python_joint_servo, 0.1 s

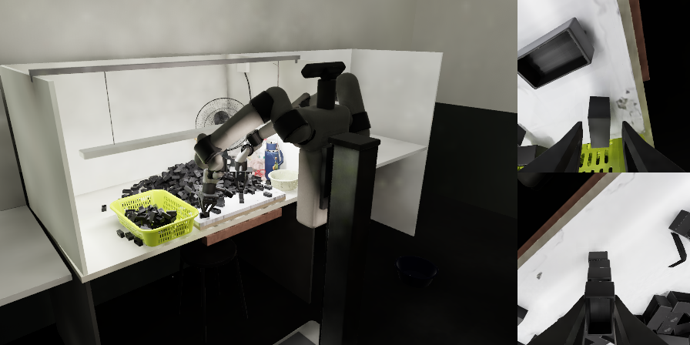R joints -66 12 -87 -63 -13 -3 -58, 475 -15 72, 1 1 -100, 64 77 1, 21. L joints -42 42 -68 -94 -37 32 -68, 446 203 27, 5 21 -98, -96 29 1, 32. Camera -848 990 753, 72 -60 -34, -64 -77 0
right.servo_j([-1.160, 0.212, -1.526, -1.108, -0.233, -0.053, -1.013])
right.gripper.move(0.021)
left.servo_j([-0.741, 0.730, -1.187, -1.637, -0.649, 0.560, -1.195])
left.gripper.move(0.032)

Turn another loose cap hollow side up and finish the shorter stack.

right.servo_j([-1.156, 0.210, -1.528, -1.104, -0.234, -0.041, -1.009])
right.gripper.move(0.016)
left.servo_j([-0.733, 0.723, -1.184, -1.625, -0.652, 0.559, -1.186])
